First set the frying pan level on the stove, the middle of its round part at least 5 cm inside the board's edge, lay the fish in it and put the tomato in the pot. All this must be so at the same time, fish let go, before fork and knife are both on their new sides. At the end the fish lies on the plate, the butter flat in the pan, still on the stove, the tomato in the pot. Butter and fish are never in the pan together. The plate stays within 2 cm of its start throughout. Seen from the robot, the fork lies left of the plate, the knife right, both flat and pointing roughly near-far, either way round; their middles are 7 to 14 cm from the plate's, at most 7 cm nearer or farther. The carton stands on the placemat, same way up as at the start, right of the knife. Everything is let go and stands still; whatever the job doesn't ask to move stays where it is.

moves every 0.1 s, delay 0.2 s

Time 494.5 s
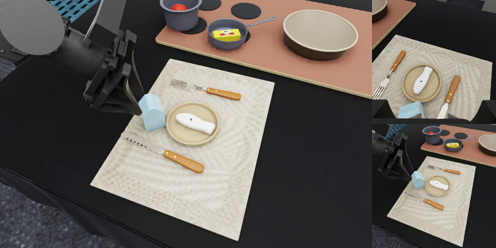C555 R478585320577564502506497400040

R490524515500485502500
R490523515501488502500
R491519514501490502500
R491515512500492501500
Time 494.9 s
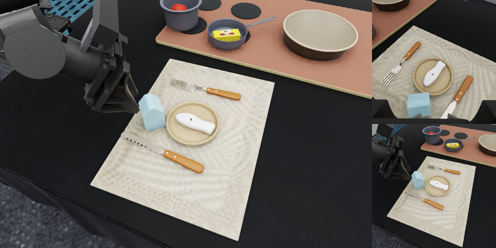C555 R475589324575564514523495403040

R492509510499493500500
R492506509499494500500
R494498507497494498500
R494494506497495498500
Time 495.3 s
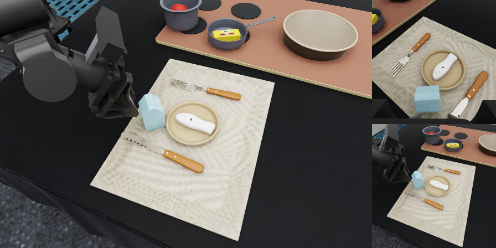C555 R473597328572566522530499404040

R494494507497495498500
R496489505497497498500
R497487504497498498500
R499485503497498498500
